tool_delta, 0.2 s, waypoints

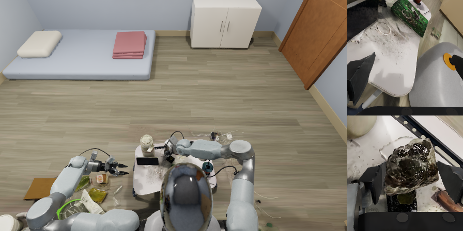R -42 1218 630, -37 86 35, 69 0 73, 61. L -295 1118 439, 89 46 5, 34 -58 -74, 91. Camera 1277, 0 78 63, 100 0 0

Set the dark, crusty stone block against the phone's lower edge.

R489480488500500500460 L500500500500500500501
